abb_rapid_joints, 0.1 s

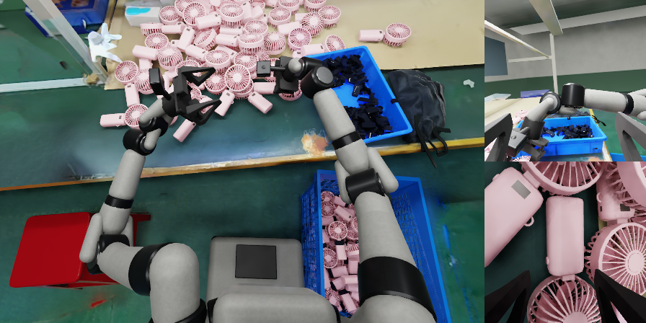R joints -54 9 -25 -70 -34 22 -77, 666 -47 67, 33 33 -88, 94 0 35, 56. L joints -13 52 2 -117 75 1 -59, 486 132 259, 17 -90 40, -97 -21 -7, 89. Camera 124 47 678, 38 2 -93, 3 -100 -2
T_ROB_R: MoveAbsJ [-53.8,9.4,-25.1,-69.7,-33.9,22.1,-77.3], vmax, fine, tool0;
T_ROB_R: g_MoveTo 56.0;
T_ROB_L: MoveAbsJ [-13.4,51.9,1.5,-116.8,75.0,1.1,-59.1], vmax, fine, tool0;
T_ROB_L: g_MoveTo 88.7;

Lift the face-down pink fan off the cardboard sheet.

T_ROB_R: MoveAbsJ [-54.0,6.7,-24.8,-65.3,-35.6,20.3,-75.9], vmax, fine, tool0;
T_ROB_R: g_MoveTo 57.6;
T_ROB_L: g_MoveTo 90.0;
